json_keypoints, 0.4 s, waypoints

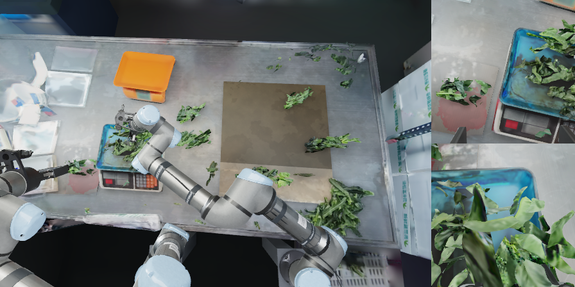R 621 479 137, 5 59 -81, 100 -8 0, 53. L 399 622 386, 37 6 -93, 17 -98 0, 87. Camera 298 6 1137, 25 6 -97, 1 -100 -5
{"right": {"points": [614.8, 408.6, 234.2, 584.2, 481.9, 137.1, 657.0, 476.1, 137.3]}, "left": {"points": [354.2, 614.9, 496.8, 407.9, 569.4, 385.7, 389.3, 675.1, 385.3]}}

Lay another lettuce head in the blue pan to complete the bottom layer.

{"right": {"points": [614.1, 408.8, 229.1, 582.9, 481.7, 131.9, 656.2, 475.9, 131.8]}, "left": {"points": [354.2, 614.8, 496.9, 407.9, 569.3, 385.8, 389.1, 675.0, 385.3]}}
